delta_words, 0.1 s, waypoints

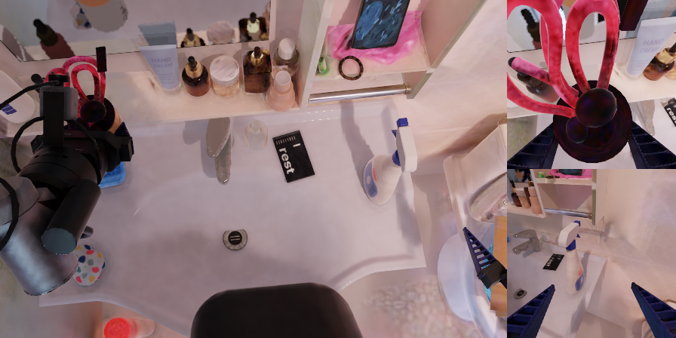R 401 776 148, -44 28 85, 88 -2 47, 103. L -248 702 282, 0 65 76, 100 1 -1, 75. Camera 1024, 0 96 29, 100 0 0

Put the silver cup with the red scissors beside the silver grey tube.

L right 10 up 12 away 24 tipaway 1 cw 8 close 15
